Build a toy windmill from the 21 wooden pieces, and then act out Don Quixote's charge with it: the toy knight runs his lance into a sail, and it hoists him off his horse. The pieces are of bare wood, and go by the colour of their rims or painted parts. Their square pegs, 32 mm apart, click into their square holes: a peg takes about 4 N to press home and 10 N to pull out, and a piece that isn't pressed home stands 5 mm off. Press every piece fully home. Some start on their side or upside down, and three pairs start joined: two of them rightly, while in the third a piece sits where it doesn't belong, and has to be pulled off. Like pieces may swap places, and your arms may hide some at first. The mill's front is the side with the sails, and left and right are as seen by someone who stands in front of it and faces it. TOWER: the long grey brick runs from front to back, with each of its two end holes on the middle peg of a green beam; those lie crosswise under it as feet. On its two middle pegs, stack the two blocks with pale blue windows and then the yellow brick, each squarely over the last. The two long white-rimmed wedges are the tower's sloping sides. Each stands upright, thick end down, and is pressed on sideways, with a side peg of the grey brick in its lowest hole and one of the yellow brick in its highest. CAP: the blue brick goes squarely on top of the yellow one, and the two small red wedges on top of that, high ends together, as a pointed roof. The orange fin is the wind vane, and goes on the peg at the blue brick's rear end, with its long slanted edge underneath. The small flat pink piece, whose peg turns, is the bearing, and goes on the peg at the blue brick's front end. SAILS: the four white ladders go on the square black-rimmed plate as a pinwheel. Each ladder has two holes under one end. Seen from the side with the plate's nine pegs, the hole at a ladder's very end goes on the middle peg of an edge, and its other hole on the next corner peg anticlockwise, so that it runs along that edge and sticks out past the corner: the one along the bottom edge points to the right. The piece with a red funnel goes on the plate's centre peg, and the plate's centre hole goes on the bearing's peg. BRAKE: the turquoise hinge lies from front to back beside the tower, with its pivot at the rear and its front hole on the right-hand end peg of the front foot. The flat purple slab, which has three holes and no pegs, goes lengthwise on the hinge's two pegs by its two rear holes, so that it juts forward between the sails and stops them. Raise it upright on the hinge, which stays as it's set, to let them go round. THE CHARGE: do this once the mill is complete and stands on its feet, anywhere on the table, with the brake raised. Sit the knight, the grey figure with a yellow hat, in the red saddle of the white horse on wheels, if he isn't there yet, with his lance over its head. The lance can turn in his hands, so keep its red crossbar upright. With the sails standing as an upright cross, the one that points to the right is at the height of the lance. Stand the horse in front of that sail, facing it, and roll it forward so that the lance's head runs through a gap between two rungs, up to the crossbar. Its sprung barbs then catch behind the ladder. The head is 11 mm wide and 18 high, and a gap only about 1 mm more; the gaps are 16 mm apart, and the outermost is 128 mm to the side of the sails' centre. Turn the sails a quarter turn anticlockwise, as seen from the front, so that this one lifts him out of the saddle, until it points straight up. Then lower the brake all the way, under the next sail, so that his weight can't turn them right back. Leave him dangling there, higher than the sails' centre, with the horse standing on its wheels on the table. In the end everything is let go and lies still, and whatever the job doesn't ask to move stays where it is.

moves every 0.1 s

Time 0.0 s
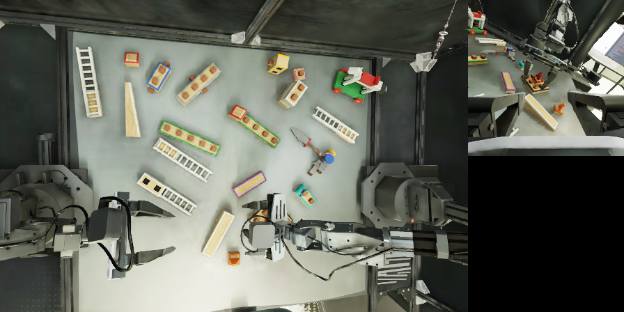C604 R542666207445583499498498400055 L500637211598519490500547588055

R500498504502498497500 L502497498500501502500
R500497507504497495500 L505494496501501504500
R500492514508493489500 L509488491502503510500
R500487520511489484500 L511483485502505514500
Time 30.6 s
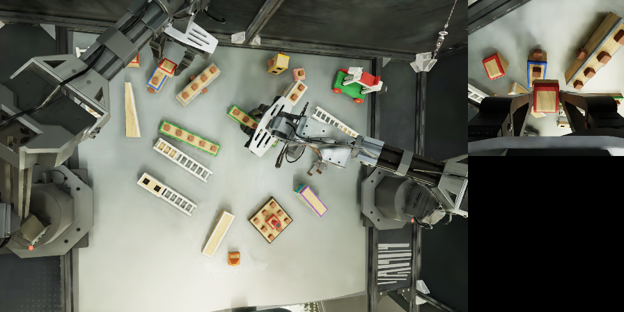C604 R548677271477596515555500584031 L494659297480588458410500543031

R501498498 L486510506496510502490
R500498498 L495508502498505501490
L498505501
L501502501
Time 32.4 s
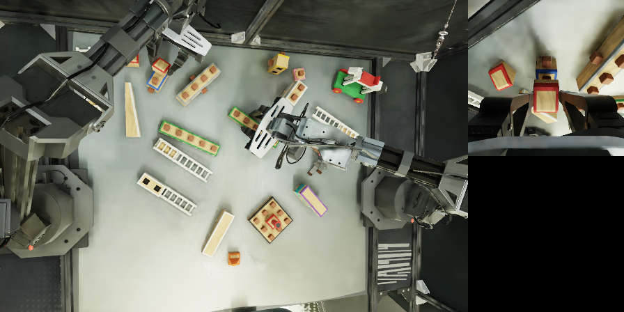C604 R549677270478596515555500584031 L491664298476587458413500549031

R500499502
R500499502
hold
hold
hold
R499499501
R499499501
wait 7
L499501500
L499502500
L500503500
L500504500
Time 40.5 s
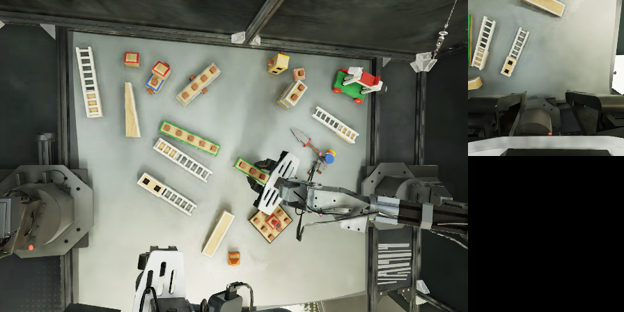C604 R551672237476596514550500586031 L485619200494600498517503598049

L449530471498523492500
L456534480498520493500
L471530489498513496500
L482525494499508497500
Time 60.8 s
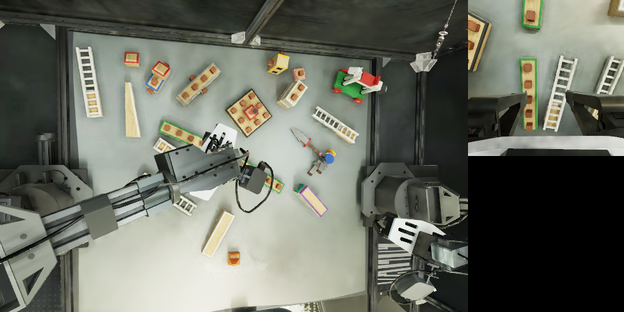C604 R613630211498600500594501465034 L515660248501600499538500592049

R500504497
R499504497
R499504497
R499504497
R499503497
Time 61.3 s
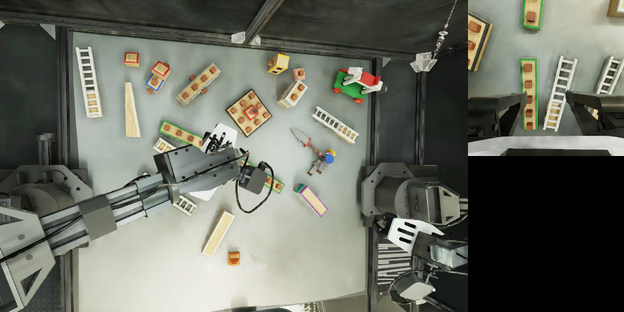C604 R613630210499600499594501465034 L515659248502600499538500592049

R500502498
R500502499
hold
hold
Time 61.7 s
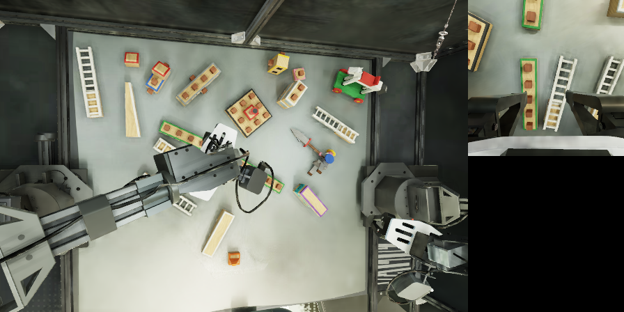C604 R613631210500600499594500465034 L515659248502600499538500592049

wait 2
L500502505
L500504509
L500510515501500501500
L500517520
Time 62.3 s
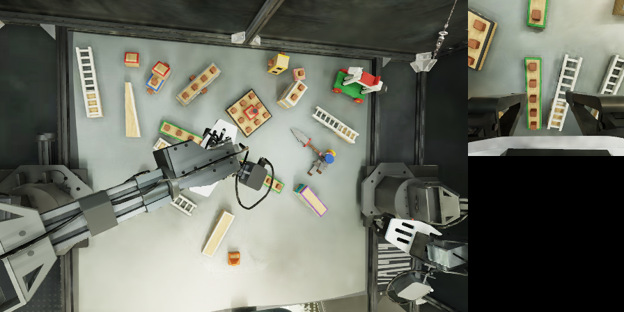C604 R613631210500600499594500465034 L516660251502600500539499592049

L500523520
L499525519
L499525512
L499524506
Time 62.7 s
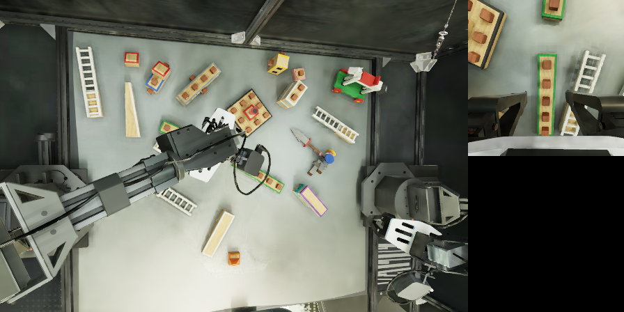C604 R613631210500600499594500465034 L516666257503600501538498593049

L498524500
L495523499
L495519498
L495516498
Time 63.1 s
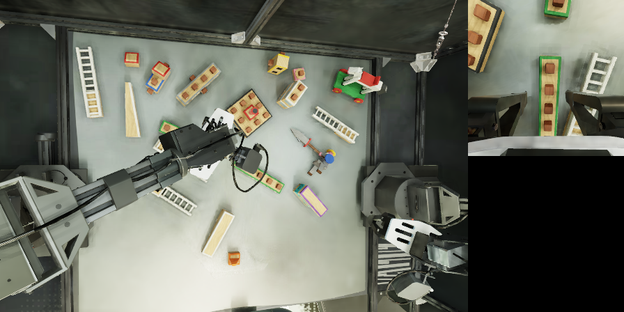C604 R613631210500600499594500465034 L517671257503600501538498592049

L495512498
L494510498
L494508498
L494508497
L494508498
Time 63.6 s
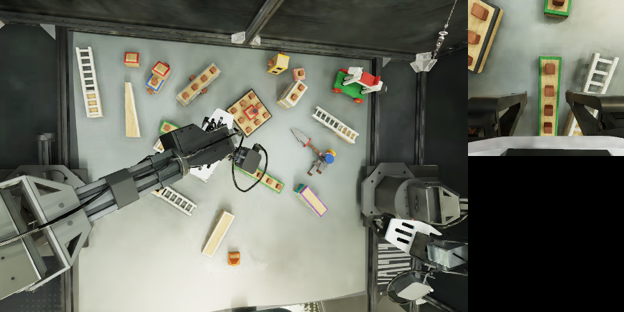C604 R613631210500600499594500465034 L517672257503600501538498592049

L495508498
L496506498
L497504499
L498502499
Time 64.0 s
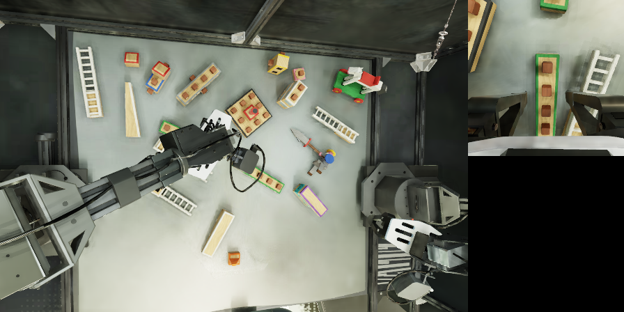C604 R613631210500600499594500465034 L516674257501600500538499592049

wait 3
L500501501
L500502500
L500504500
L500506500
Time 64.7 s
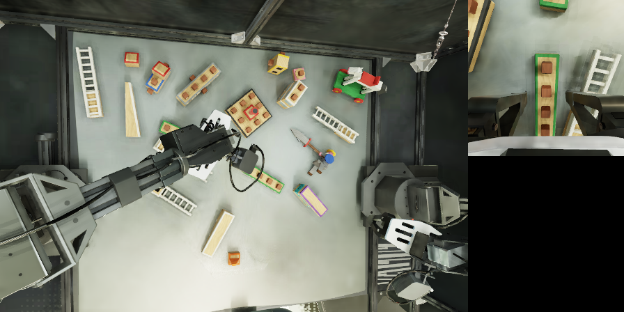C604 R613631210500600499594500465034 L516675257501600500538499592049

L500508500
L500508500
L500507500
L500505500
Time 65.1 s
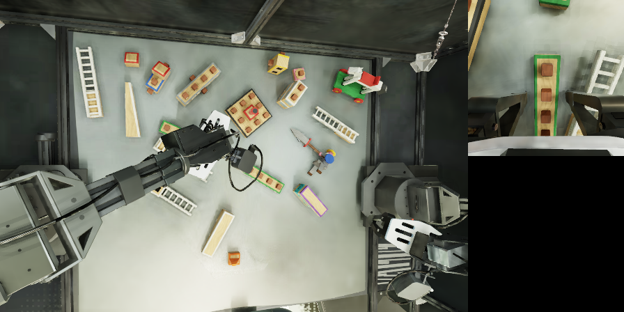C604 R613631210500600499594500465034 L516677257501600500538499592049

L500505500
L500505500
L500505500
L500500500
hold
L500499500
L500499500
L499498501
L500497500
L500497500
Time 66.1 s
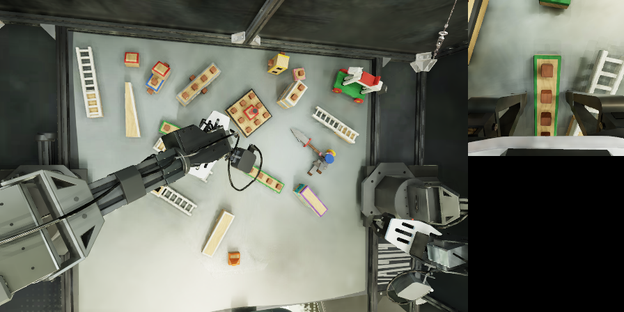C604 R613631210500600499594500465034 L515678257501600500538499592049

L501496500
L501496501
L502496501
L502495501
L502495501
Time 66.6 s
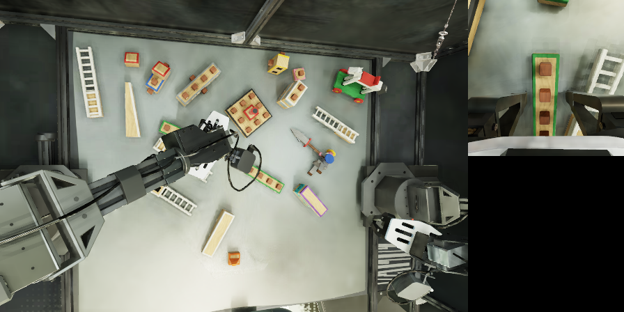C604 R613631210500600499594500465034 L515678257500600500538500592049

L502495501
L503495502
L503496502
L502497501
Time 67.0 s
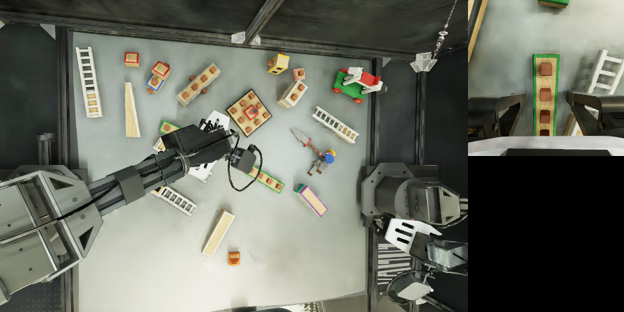C604 R613631210500600499594500465034 L515677257500600500538500592049

L501498501
hold
hold
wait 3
L501500500500500499460
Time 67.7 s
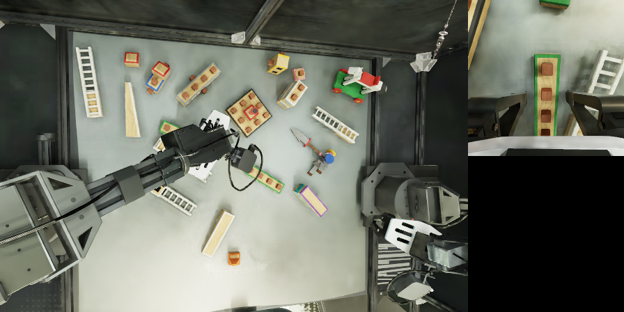C604 R613631210500600499594500465034 L516677257501600500538499592043

L500500500500500499460
L500500500500500500464
L499501500500500500470
L499501500500500500470
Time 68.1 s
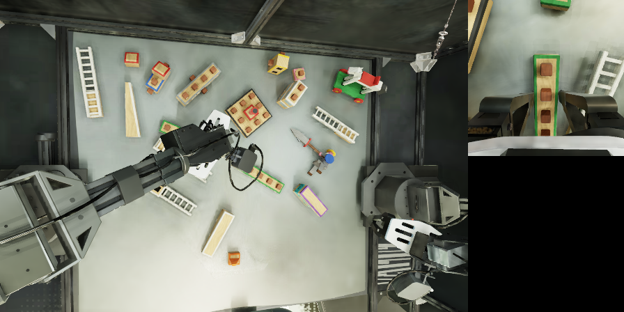C604 R613631210500600499594500465034 L516677257502600500538499592031

L499501499500500500470
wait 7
L499499499
L500498500
L501493500
L502488501
L507474502
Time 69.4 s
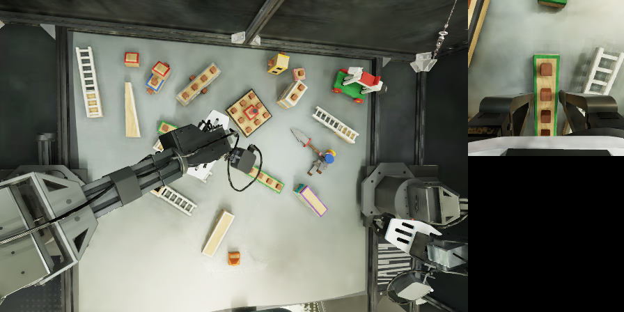C604 R613631210500600499594500465034 L515675257500600500538500592031

L513462502
L521447498
L528438492501502499490
L537442478501503498490
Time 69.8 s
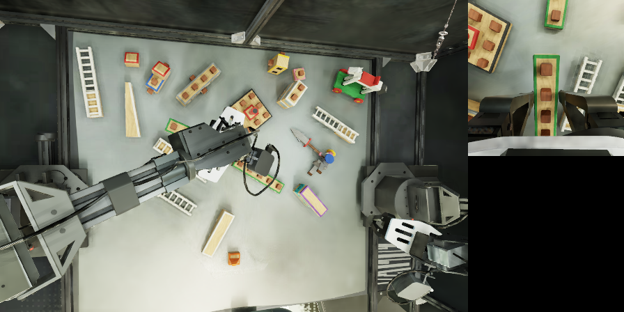C604 R613631210500600499594500465034 L521659256500600500539500592031

L542449466500504498490
L546472452500504498490
L547494443500505500490
L545517437500505500490
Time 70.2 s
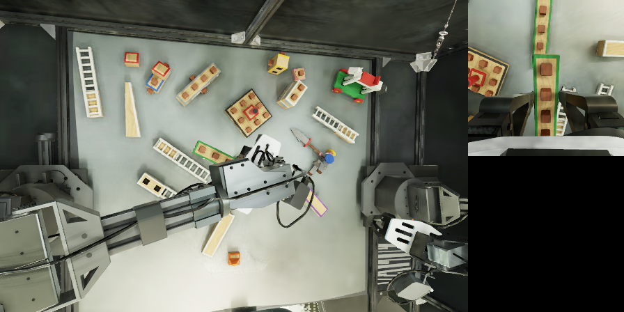C604 R613631210500600499594500465034 L536650240501600500543499590031

L542530435500505500490
L535539437500505499490
L530542440500504499490
L523537452500503498490
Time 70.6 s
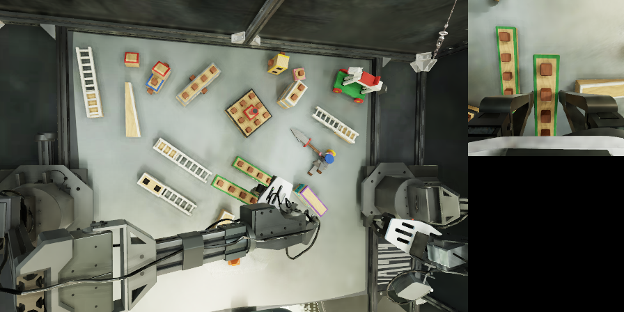C604 R613631210500600499594500465034 L546664219501600500548500588031

L517531461
L512521478
L508514489
L506506495
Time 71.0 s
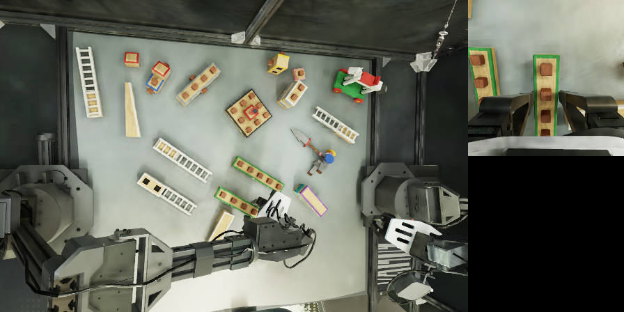C604 R613631210500600499594500465034 L549671212501600500549499587031

L505502496
L504499497
L504499497
L503499497
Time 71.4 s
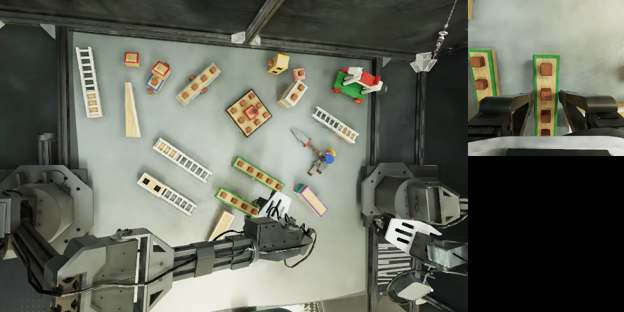C604 R613631210500600499594500465034 L549672212502600500549499587031

L502499497
L502499498
hold
hold
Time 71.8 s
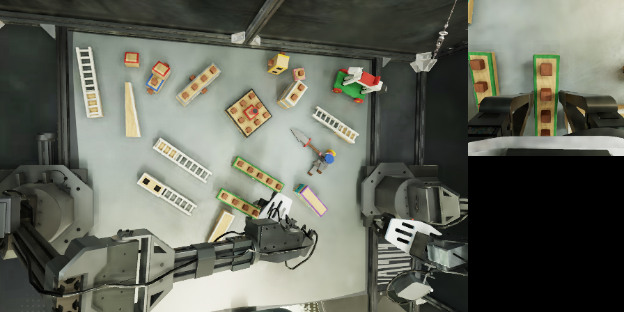C604 R613631210500600499594500465034 L550672211502600500549499587031

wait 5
L500501500
L499502501
L499505500500501501490
L499507500
L499509499
L499509499
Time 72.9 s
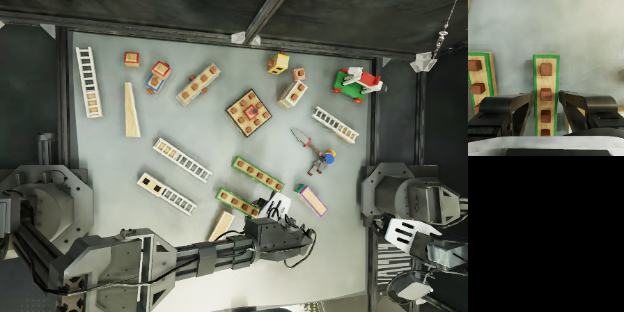C604 R613631210500600499594500465034 L550673211502600500549499587031

L499510499
L497510500
L497508499
L496507499
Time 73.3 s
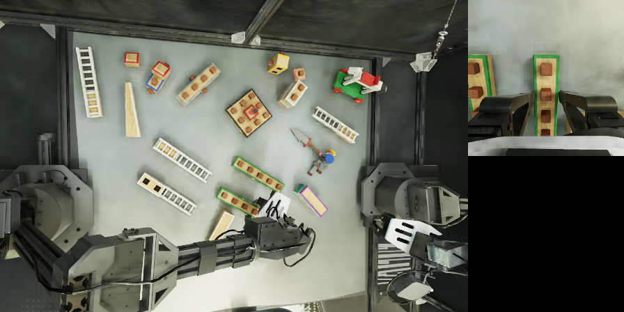C604 R613631210500600499594500465034 L551675211502600500549499587031

L496505500
L497504499
L496504499
L497503499
L497503499
